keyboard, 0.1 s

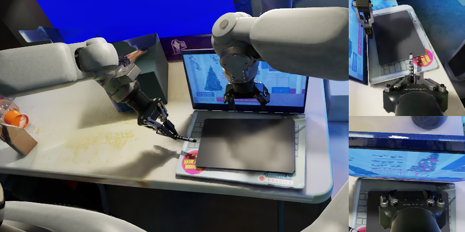R 37 632 558, 4 97 23, 97 1 -23, 70. L -175 641 515, 46 85 -26, -50 1 -87, 11. Camera 690, -20 72 66, 96 27 0

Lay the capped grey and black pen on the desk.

R> d1 f6 w2 x1 L> a18 f1 w4 j2 x11
